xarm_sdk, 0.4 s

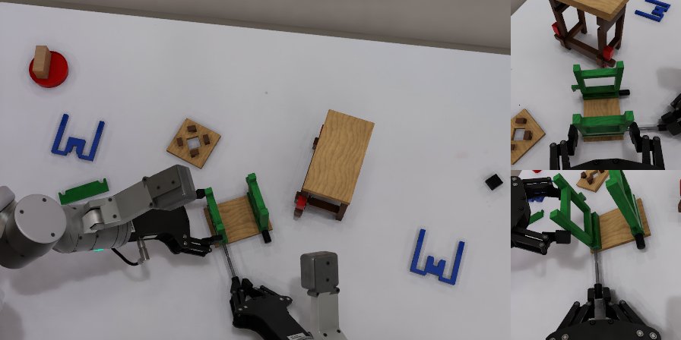R 354 84 20, 57 63 -53, 40 -77 -49, 9. L 436 145 70, 36 -68 -64, -89 -46 -2, 61. Camera 188 36 993, 33 5 -94, 16 -99 0
right.set_servo_cartesian([354.5, 83.9, 20.4, -137.4, -43.5, -5.2])
right.set_gripper_position(110)
left.set_servo_cartesian([435.7, 144.9, 69.6, -178.5, -50.1, -63.9])
left.set_gripper_position(719)

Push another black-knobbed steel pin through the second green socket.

right.set_servo_cartesian([364.1, 88.1, 20.6, -137.4, -43.5, -5.2])
right.set_gripper_position(0)
left.set_servo_cartesian([435.8, 145.1, 69.6, -178.5, -50.1, -63.9])
left.set_gripper_position(237)
